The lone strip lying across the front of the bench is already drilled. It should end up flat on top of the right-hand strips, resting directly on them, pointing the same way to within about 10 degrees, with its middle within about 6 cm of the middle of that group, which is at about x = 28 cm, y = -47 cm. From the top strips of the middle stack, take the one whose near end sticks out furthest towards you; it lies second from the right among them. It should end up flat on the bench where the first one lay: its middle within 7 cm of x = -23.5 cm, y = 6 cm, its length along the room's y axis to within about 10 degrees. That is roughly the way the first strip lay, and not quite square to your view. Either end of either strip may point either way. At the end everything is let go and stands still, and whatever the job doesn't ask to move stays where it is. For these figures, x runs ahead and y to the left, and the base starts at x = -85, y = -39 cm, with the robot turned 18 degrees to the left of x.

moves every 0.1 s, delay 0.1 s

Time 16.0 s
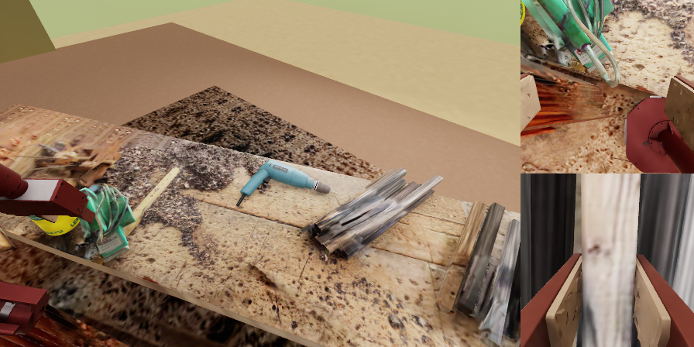C545 R711668331517596520576500435022e639611278 L398617335500596528600500499074e378611289 E500545

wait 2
R500501500
R500503500
R500503500
R500503500
R500503500500501500490
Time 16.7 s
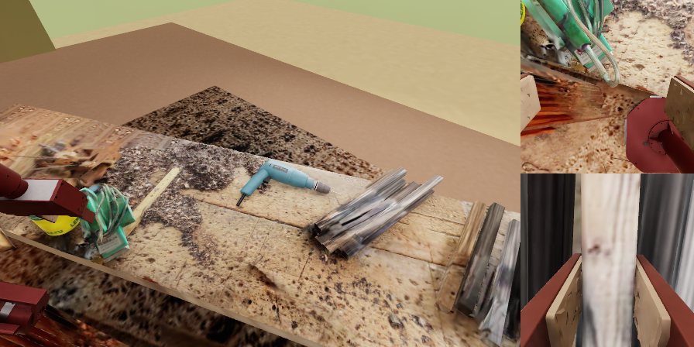C545 R711669331517596520576500435022e639611278 L398617335500596528600500499074e378611289 E500545

R500503500
R500503500
R500502500
R500502500
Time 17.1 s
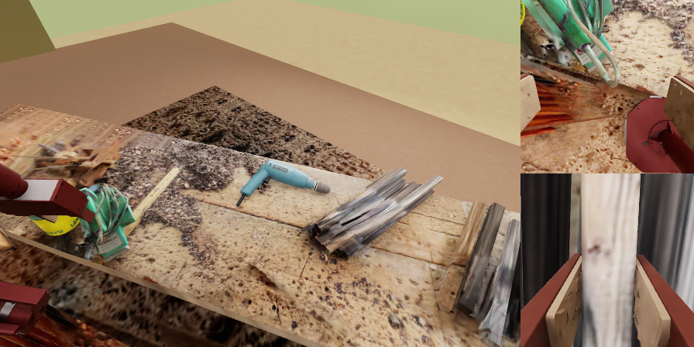C545 R711670331517596520576500435022e639611278 L398617335500596528600500499074e378611289 E500545

R500503500
R500503500
R500503500
R499502500
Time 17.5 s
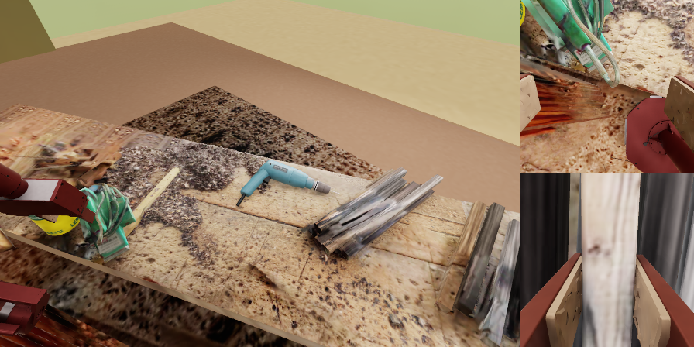C545 R711671331517596520576500435022e639611277 L398617335500596528600500499074e378611289 E500545

R500502500
R500503500
hold
hold
